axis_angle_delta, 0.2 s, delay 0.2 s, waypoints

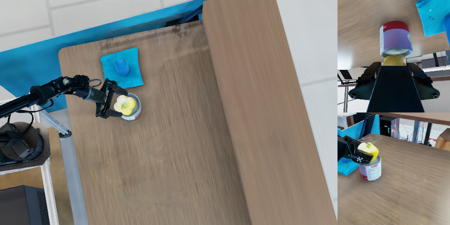R 276 52 90, 75 -27 -60, 39 92 9, 45. Camera 357 -239 1318, 3 20 -98, 99 -15 0

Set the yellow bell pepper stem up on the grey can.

position: 0.1 0.2 -0.6; rotation: -0.18 0.96 0.22 0.6; gripper: 0.0
